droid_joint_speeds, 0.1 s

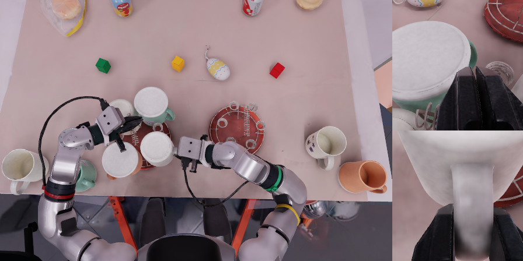R joints -62 -46 36 -24 55 62 29, 268 21 119, 16 75 -64, 98 -18 3, 18. L joints -42 64 -12 1 -46 35 -54, 349 128 171, 44 -79 -42, -88 -48 -2, 3. Camera 137 -5 853, 26 -3 -97, -2 -100 2

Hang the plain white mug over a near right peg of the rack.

[0.01, 0.05, 0.09, 0.06, -0.06, 0.00, -0.01, 1.00, 0.01, 0.00, -0.01, 0.00, 0.00, -0.04, -0.03, 0.96]
